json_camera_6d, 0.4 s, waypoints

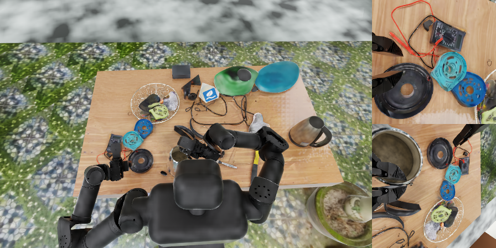R -18 123 1117, -52 0 86, 39 -89 23, 9. L -349 230 1211, -5 6 100, 99 -10 6, 31. Camera 1253, 1 -48 -88
{"right": {"position": [-0.018, 0.123, 1.117], "rotation": [-0.763, -0.450, -0.464, 0.387, -0.893, 0.230], "gripper": 0.009}, "left": {"position": [-0.349, 0.230, 1.211], "rotation": [-0.101, -0.993, 0.053, 0.993, -0.098, 0.061], "gripper": 0.031}}

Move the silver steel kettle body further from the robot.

{"right": {"position": [-0.100, 0.009, 1.176], "rotation": [-0.770, -0.394, -0.502, 0.312, -0.918, 0.243], "gripper": 0.000}, "left": {"position": [-0.349, 0.230, 1.211], "rotation": [-0.100, -0.994, 0.053, 0.993, -0.096, 0.062], "gripper": 0.030}}
